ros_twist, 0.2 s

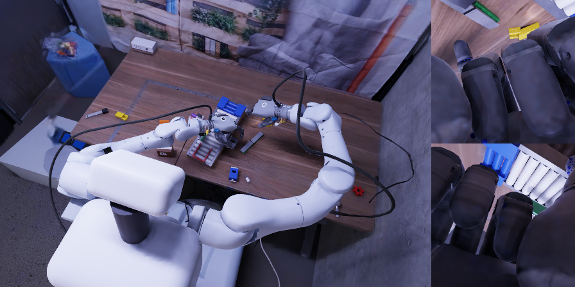R 584 -152 192, 29 14 -95, -44 -86 -26, 51, tips -56 -134 241, -52 -198 242, -19 -136 143, 4 -133 146, 21 -137 140. L 507 -90 90, 7 -25 -97, 92 -36 16, 51, tips -87 135 218, -86 198 218, -35 142 113, -14 142 110, 7 145 107. Camera -170 -242 1221, 48 18 -86, 34 -94 0

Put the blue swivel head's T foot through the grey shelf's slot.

right_twist: {linear: {x: 0.001, y: 0.000, z: 0.002}, angular: {x: 0.00, y: 0.00, z: 0.00}}
right_gripper: {position: 0.050}
right_thumb: {thumb_x: 0.000, thumb_y: 0.000, thumb_z: 0.000}
right_index: {index_x: 0.000, index_y: 0.000, index_z: 0.000}
right_middle: {middle_x: 0.000, middle_y: 0.000, middle_z: 0.000}
right_ring: {ring_x: 0.000, ring_y: 0.000, ring_z: 0.000}
right_little: {little_x: 0.000, little_y: 0.000, little_z: 0.000}
left_twist: {linear: {x: -0.060, y: -0.093, z: 0.027}, angular: {x: 0.13, y: -0.15, z: -0.63}}
left_gripper: {position: 0.055}
left_thumb: {thumb_x: -0.002, thumb_y: -0.005, thumb_z: 0.000}
left_index: {index_x: 0.000, index_y: 0.000, index_z: 0.000}
left_middle: {middle_x: 0.000, middle_y: 0.000, middle_z: 0.000}
left_ring: {ring_x: 0.000, ring_y: 0.000, ring_z: 0.000}
left_little: {little_x: 0.000, little_y: 0.000, little_z: 0.000}
